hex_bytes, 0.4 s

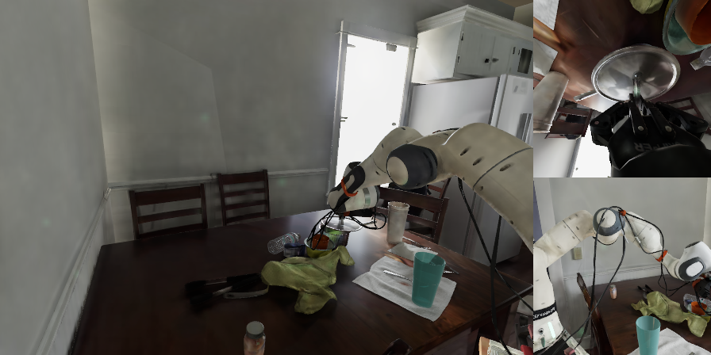R 373 435 1171, 7 82 58, -99 0 11, 13. Camera 586, 1 21 98, 100 -3 0

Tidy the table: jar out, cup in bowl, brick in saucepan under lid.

8308A6897808805802FFD
